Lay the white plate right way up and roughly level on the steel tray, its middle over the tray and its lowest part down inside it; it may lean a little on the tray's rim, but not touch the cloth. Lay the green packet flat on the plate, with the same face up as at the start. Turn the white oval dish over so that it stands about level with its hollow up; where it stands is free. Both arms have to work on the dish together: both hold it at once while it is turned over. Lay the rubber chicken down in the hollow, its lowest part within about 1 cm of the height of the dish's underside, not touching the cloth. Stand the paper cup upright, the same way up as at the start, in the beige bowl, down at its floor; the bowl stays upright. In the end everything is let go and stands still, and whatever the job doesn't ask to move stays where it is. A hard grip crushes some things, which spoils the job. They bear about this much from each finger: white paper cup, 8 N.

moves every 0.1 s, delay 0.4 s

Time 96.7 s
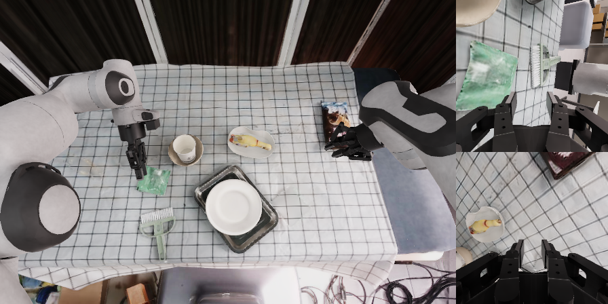C566 R576678329458590510573540444024e569558227 L432697315515558420510418443040e419597265

L504507508499494499500
L501506507500493499500
L492506502500489499500
L485506498500486499500
L478506493500482499500
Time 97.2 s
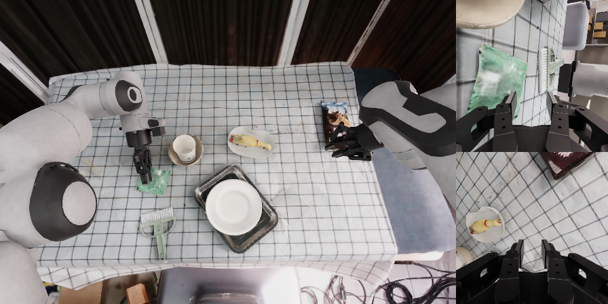C566 R576678329458590510573540444024e569558227 L434705314516552416509415449040e419607269

L474506489500479499500
L474506485501477499500
L477504483501476499500
L481501482501475500500
L484499481501475500500
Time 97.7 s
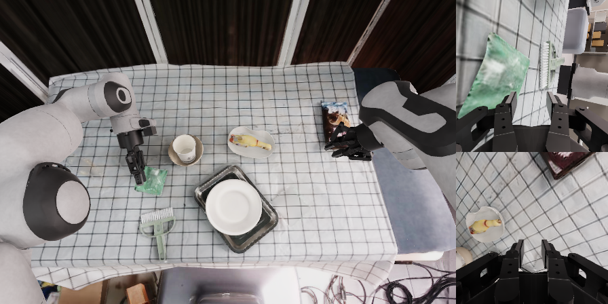C566 R577678329458590510573540444024e569558227 L427706313523552418514414450040e416606268

L487498481501475500500
L488499481501475500500
L490499480501474501500
L491500480501474501500
L492499478500474501500
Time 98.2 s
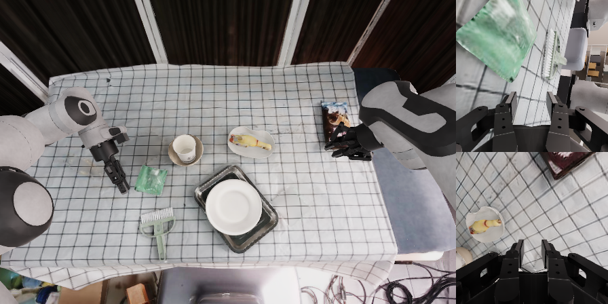C566 R577678329458590510573540444024e569558227 L415708306544551426525414455040e405600262

L492498478500475500500
L495498481500478501500
L497499485501481501500
L502499493501486501500
L506499500501490501500
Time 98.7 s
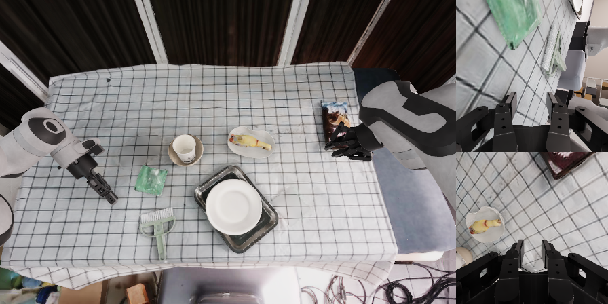C566 R577678329458590510573540444024e569558227 L408708297562551440536414464040e398591254

L508499506501494501500
L508500509501495501500
L508501510501495501500
L507502510501495501500
L506501507500496500500
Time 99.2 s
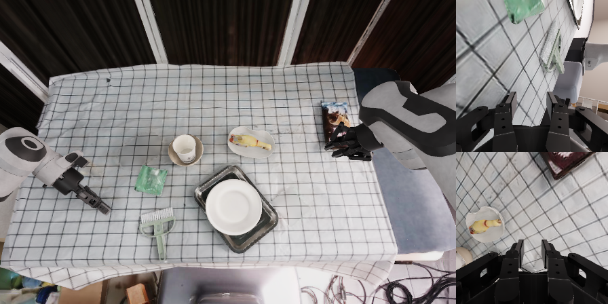C566 R577678329458590510573540444024e569558227 L405707289570551450541414470040e395585248

L504500504
L502500502
hold
hold
hold
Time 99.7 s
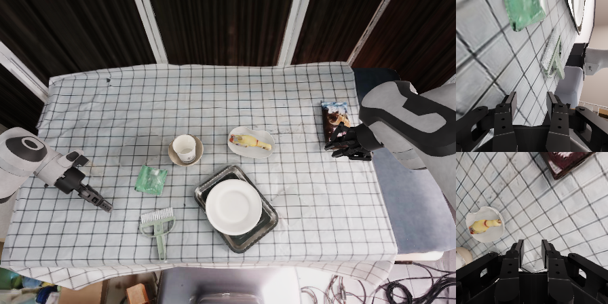C566 R577678329458590510573540444024e569558227 L406707291571552453543415471040e395585248

hold
L500493500
L500486500
L508480506501505501500
L516475511502510501500
L532474521502518502500
L543476529502525503500
L549483536501530504500
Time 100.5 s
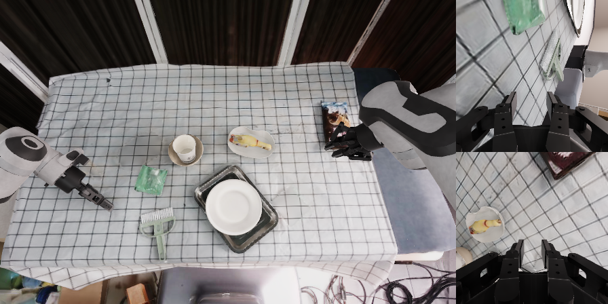C566 R577678329458590510573540444024e569558227 L407706292572552454543415471040e396584248

L551490541500532504500
L548500542499531504500
L543509543498530503500
L534520539497526502500
L526526536496522501500
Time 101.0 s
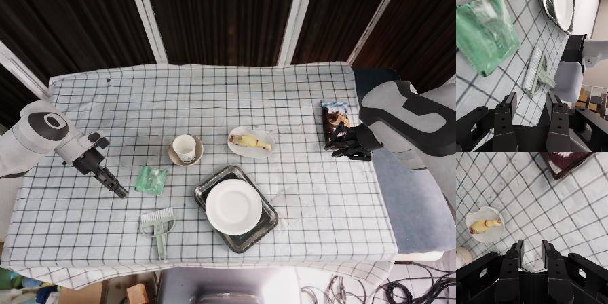C566 R577678329458590510573540444024e569558227 L422697302560556443537417458040e404582251

L514531528496514500500
L504531521497508500500
L495529513497504501500
L489524508497503501500
L488517504498503501500
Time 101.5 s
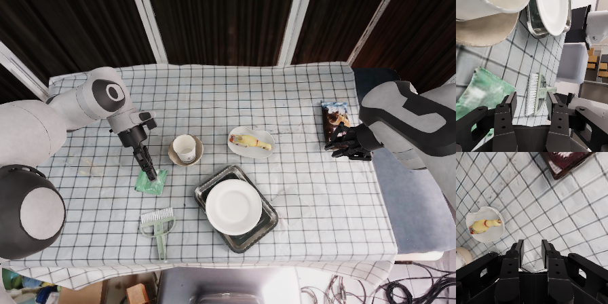C566 R577678329458590510573540444024e569558227 L442698315537558428524419447040e417592262

L489512503498503502500
L486509500498502502500
L483507498
L475506493498500502500
L469506488499498502500
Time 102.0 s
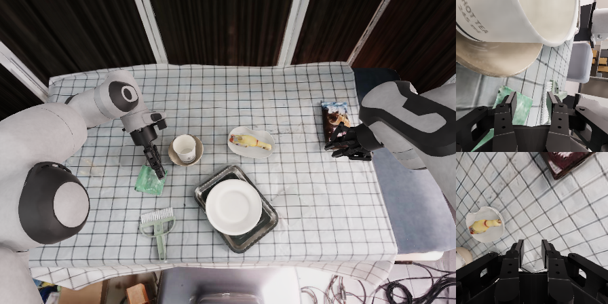C566 R577678329458590510573540444024e569558227 L444706319535557426521418447040e419603267

L464505483499497501500
L463504479499496501500
L463503476500495501500
L465502475500495501500
L467502474501495500500
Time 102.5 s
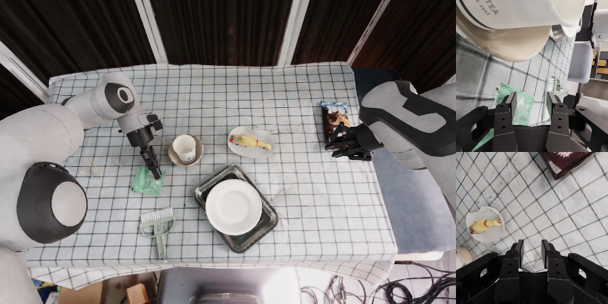C566 R577678329458590510573540444024e569558227 L441707318537557426523418449040e417603267

L470502474501494499500
L472502473501494499500
L472502473501494499500
L476502475501494499500
L479502478501495499500
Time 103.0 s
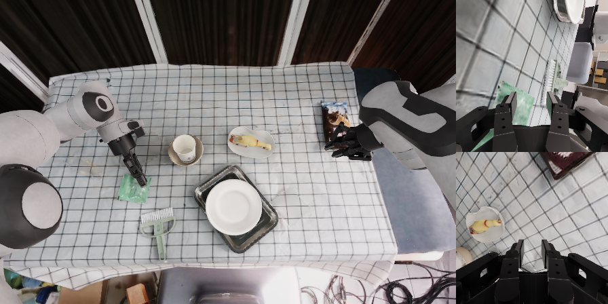C566 R577678329458590510573540444024e569558227 L429707312543556429529417452040e411598263

L486502484
L492502489
L496503494
L498503496
L498502497
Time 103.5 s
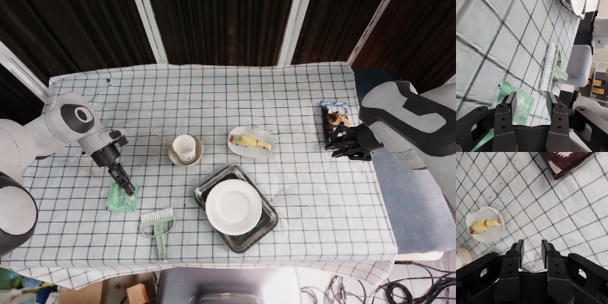C566 R577678329458590510573540444024e569558227 L421707304549556433533417455040e406592259

L498502497
L498502497
L498502497
L498502498
L499502499
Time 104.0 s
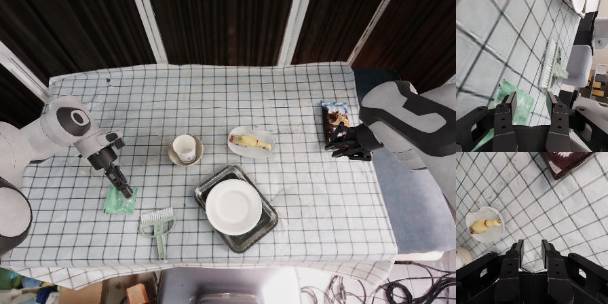C566 R577678329458590510573540444024e569558227 L420707303550556434534417455040e405590258

L499502500
hold
hold
hold
hold
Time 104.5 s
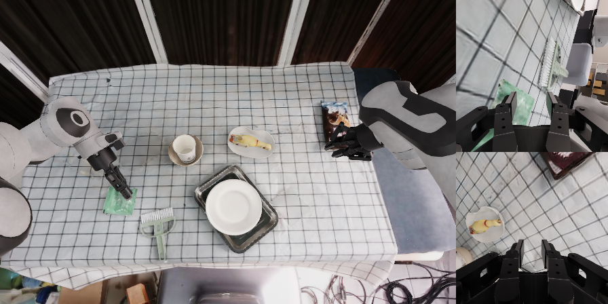C566 R577678329458590510573540444024e569558227 L420707302550556434532417454040e406590257

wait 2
L494501495500498500500
L489501490500496500500
L484501484500494500500
L479501478500492500500
L478500475500491500500
L479498474500491499500
L481497474501491499500
L483497474501491499500
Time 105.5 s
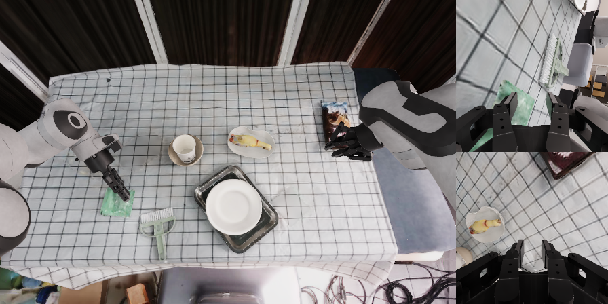C566 R577678329458590510573540444024e569558227 L417708300551556435535417455040e405589256

L485497474501491500500
L486497474501491500500
L487497473500492499500
L487497473500492499500
L488497473500492499500
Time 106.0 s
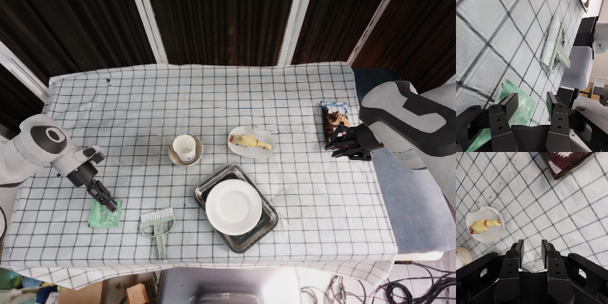C566 R577678329458590510573540444024e569558227 L409708291558556441539417459040e401584251

L488497474501492499500
L489497474501492499500
L489497473501492499500
L490497474501493499500
L491498474501493499500
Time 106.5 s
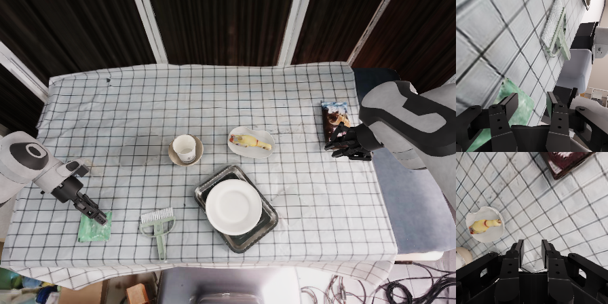C566 R577678329458590510573540444024e569558227 L402708281563556447543417464040e399580246

L493498479501494499500
L496498483501495500500
L499498491
L502497496
L503497500
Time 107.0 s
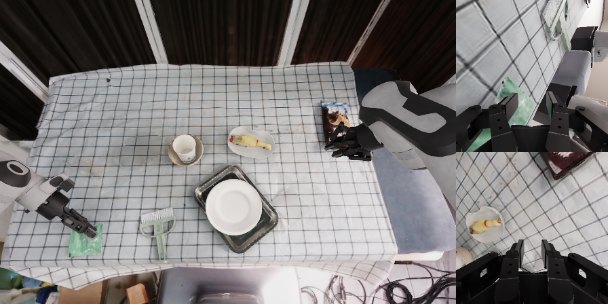C566 R577678329458590510573540444024e569558227 L397708271568556453546417468040e397576241

L503497502
L503497502
L503497502
L503497502
L503497502
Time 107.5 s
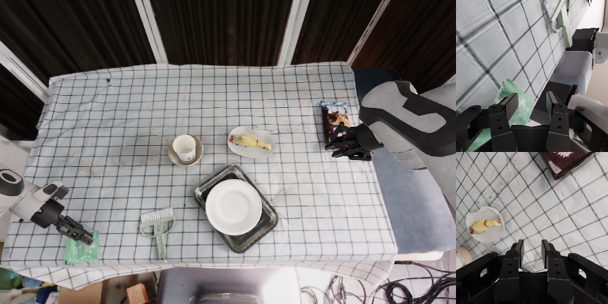C566 R577678329458590510573540444024e569558227 L396708267569557455548418469040e396575239

L503497502
L503498502
L502498501
hold
hold
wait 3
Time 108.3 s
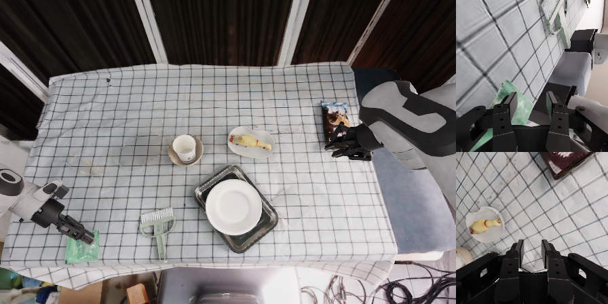C566 R577678329458590510573540444024e569558227 L396708268569557456548418469040e396574238

L497500495
L495500489
L494500487
L493500485
L493500487
L493500489
L494493492
L494486495
L492481494500497504500
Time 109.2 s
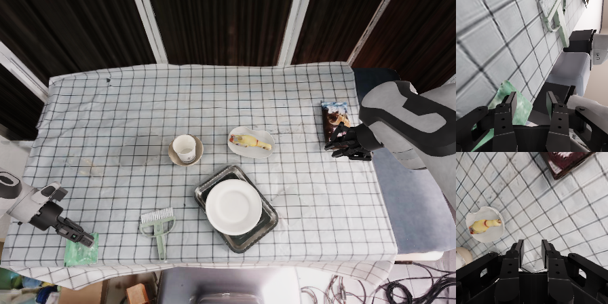C566 R577678329458590510573540444024e569558227 L396707266571556457547417469040e396574237

L490477492501491507500
L481475483501480512500
L474476475501470516500
L466479467501463517500
L463482462502459516500
